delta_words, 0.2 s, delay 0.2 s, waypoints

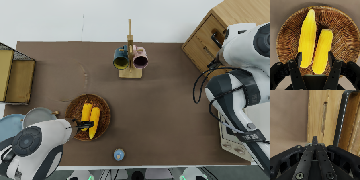R 387 490 224, 35 89 28, 68 -45 57, 0. L -274 649 -82, 0 100 0, -100 0 -8, 64. Camera 758, 1 99 16, 100 -1 0

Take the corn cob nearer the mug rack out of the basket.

R right 25 down 8 near 89 tipnear 8 ccw 12 tipleft 2 open 1 L right 24 down 46 near 9 cw 9 open 1
